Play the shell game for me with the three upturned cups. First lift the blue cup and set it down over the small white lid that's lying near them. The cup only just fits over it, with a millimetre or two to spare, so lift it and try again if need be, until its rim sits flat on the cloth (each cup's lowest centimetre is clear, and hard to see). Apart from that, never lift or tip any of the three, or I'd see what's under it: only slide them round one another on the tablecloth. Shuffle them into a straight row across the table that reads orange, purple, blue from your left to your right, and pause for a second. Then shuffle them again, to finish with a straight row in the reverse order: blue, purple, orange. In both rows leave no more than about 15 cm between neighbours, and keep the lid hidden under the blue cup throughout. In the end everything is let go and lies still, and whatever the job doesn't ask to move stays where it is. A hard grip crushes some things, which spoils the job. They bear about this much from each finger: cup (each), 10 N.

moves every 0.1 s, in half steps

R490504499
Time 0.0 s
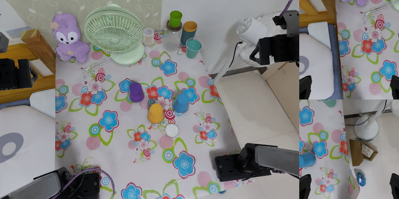C565 R587604332490590543599504513090 L411602311491587548599503513090

R480510496
R453524491500496500500
R429534486500492500500
R403546482501480498500
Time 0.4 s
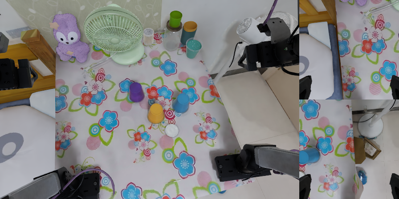C565 R578610330488591539598505520090 L411602311491587548599503513090

R392556483501474498500
R389570487499464496500
R389576489499458496500
R394582492501454496500
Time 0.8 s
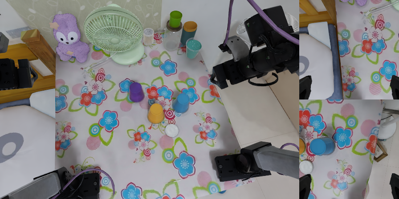C565 R559623324481593531590504542090 L411602311491587548599503513090

R393590496499450496500
R399602498500452494500
R398606500501452496500
R414598502504464499500
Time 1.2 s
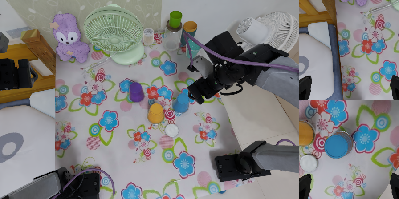C565 R544641321479596521577503564090 L411602311491587548599503513090

R427586506508474502500
R447558512509486505500
R459538511509492505500
R475516514509496505500
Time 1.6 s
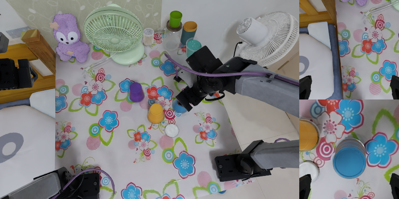C565 R536651321477595520571503570090 L411602311491587548599503513090

R485506508508498502500
R494502505
R498504501
R501504498
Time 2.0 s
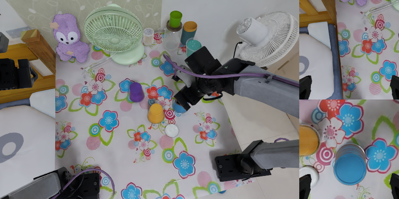C565 R535651322475594523571502571090 L411602311491587548599503513090

R501504498
R501504496
hold
hold
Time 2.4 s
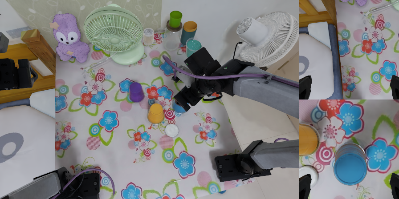C565 R535652322476594523570501571090 L411602311491587548599503513090

hold
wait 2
R500514500498500499495
R500526500498500499495
R500560500498500499495
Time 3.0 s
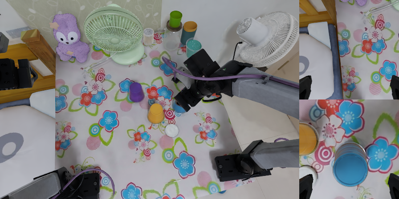C565 R535655322477595522571501571085 L411602311491587548599503513090

R498586499499500502495
R495590503501500502495
R491578510505500506500
R482546520508500509500
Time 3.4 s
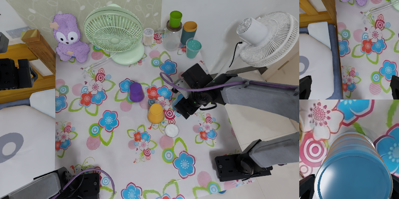C565 R537670319479596519571502571080 L411602311491587548599503513090

R481528522510500509500
R484510520508500509500
R488502513507500506500
R491498508503500503495
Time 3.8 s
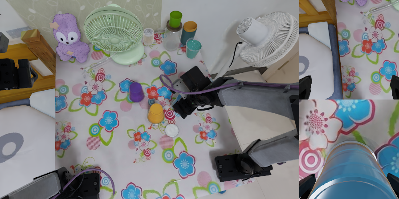C565 R535673321476595522571501571079 L411602311491587548599503513090

R495500503501500502495
R498500501499500502495
R499502502500500500495
R500502500500500500495
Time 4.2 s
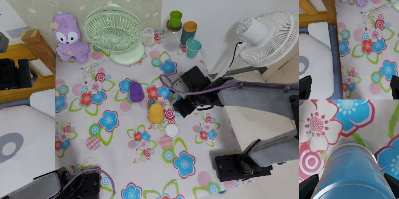C565 R535672322476594523571501571072 L411602311491587548599503513090

R500502500500500500495
R500500500500500500495
hold
hold
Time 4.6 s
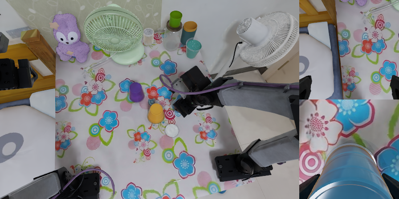C565 R535673322476594523571501571068 L411602311491587548599503513090

hold
R501492498
R501484498
R498468487493492504500
R494452477487484511500
R487448465475464522500
R478448460466448532500
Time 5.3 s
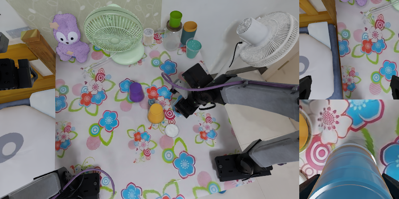C565 R535670319473595516567507574068 L411602311491587548599503513090

R477466458460444532500
R475484451458442531500
R477500450466454524500
R482502453476466518500
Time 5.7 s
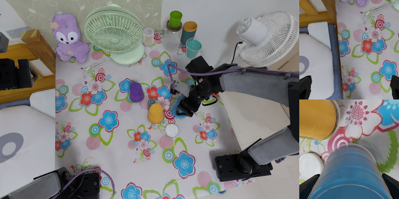C565 R533669314461591489545529584068 L411602311491587548599503513090

R484490470487480515500
R486486483492488512500
R491488489493492508500
R492490491496494507500
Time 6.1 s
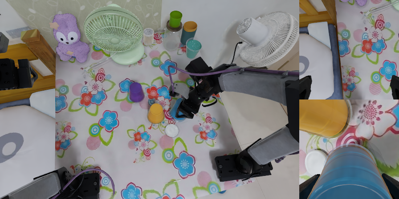C565 R532669312459590485540532586068 L411602311491587548599503513090

R492490491496494507500
R493488494496496507500
R495490494496496505500
R497492497
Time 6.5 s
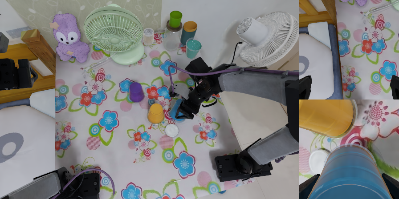C565 R531669311457589483538534586068 L411602311491587548599503513090

R498492501
R497496503
R499498504
hold
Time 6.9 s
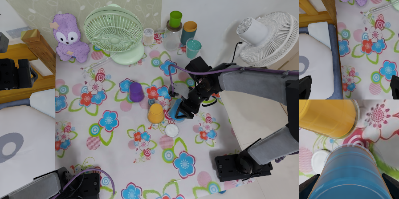C565 R531668311456588482537535586068 L411602311491587548599503513090

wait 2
R498504493
R497510482
R492514469
R492516456
R486510448
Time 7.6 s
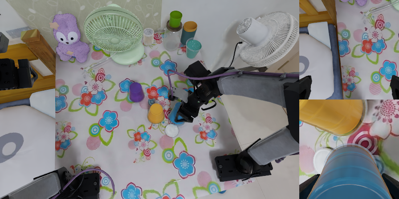C565 R530670307457588481536536586068 L411602311491587548599503513090

R481502451
R484502456
R486502463502506499500
R489504472502506499500
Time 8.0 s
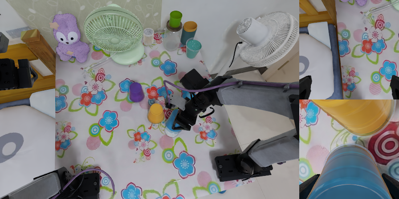C565 R527670300456588480535537586068 L411602311491587548599503513090

R492504477505506497500
R493502481505506497500
R495502480505506497500
R497504480509506496500
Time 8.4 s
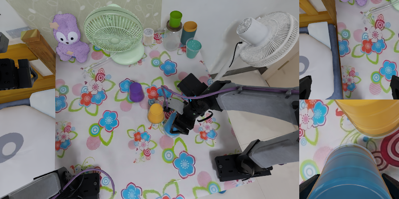C565 R525670296456588480536538585068 L411602311491587548599503513090

R497506480514504494500
R495508480521504492500
R492508483524506490500
R496510486528508489500
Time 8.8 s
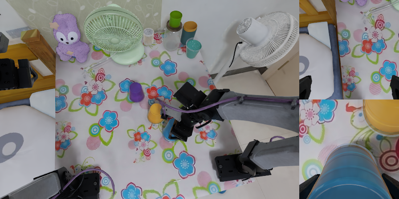C565 R524670291459590484535532588068 L411602311491587548599503513090

R496510493531508488500
R497510495532510489500
R497510495532510489500
R499510498532510490500
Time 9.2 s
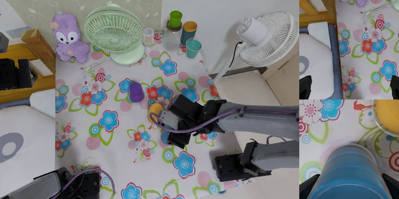C565 R522671287465593495535518592068 L411602311491587548599503513090

R498510499532510490500
R499508502529512492500
R501508502527512493500
R504506507522512496500
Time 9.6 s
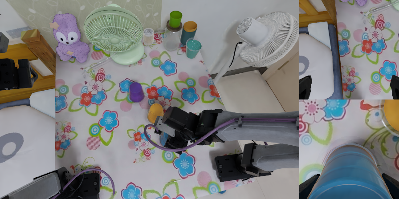C565 R520672284469595505536507593068 L411602311491587548599503513090

R507506512515510498500
R508504515513508499500
R509504513511508499500
R507504510510506501500
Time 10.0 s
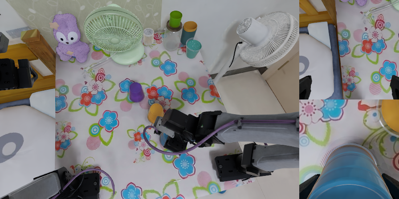C565 R520672285469595508538505593068 L411602311491587548599503513090

R507504510508506500500
R508504509506506500500
R507502506505504497500
R505502504
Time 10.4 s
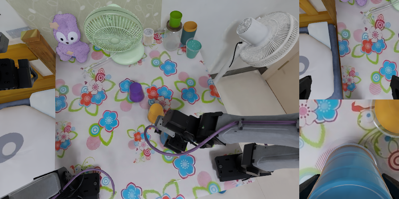C565 R521673286469594512540502592068 L411602311491587548599503513090

R504502499
hold
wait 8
R499502496500496500500
R494502492
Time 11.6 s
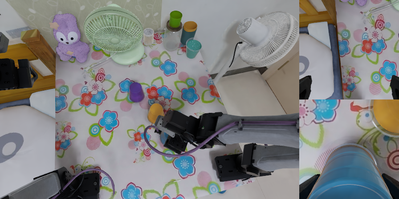C565 R521673286469594513540501592068 L411602311491587548599503513090

R482502482500486500500
R470502475498478499500
R455502468496462499500
R444502465496452501500
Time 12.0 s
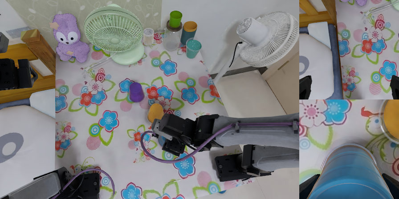C565 R518672284469594512531498595068 L411602311491587548599503513090

R437502467494444500500
R435502467493438502500
R433502472493436502500
R434502475493436502500
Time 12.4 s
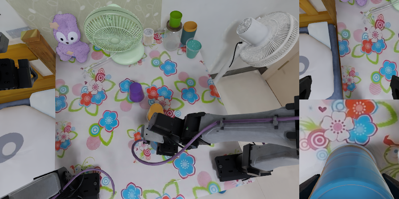C565 R509673282469595503505498600068 L411602311491587548599503513090

R432502484493438502500
R431502493493440502500
R431502509493446504500
R432502520493452504500
